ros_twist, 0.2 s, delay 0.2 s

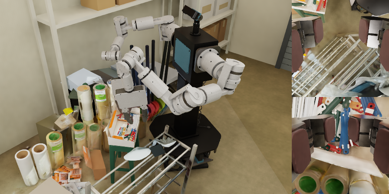R 454 -126 491, 0 18 -98, 97 -24 -5, 31. L 490 277 736, -21 -23 -95, -94 31 13, 69. Camera 882 1464 1756, -29 -77 -56, -94 35 0

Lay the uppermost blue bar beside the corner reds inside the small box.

right_twist: {linear: {x: 0.002, y: 0.000, z: -0.005}, angular: {x: 0.03, y: -0.03, z: 0.12}}
right_gripper: {position: 0.030}
left_twist: {linear: {x: 0.000, y: 0.000, z: 0.000}, angular: {x: 0.00, y: 0.00, z: 0.00}}
left_gripper: {position: 0.070}
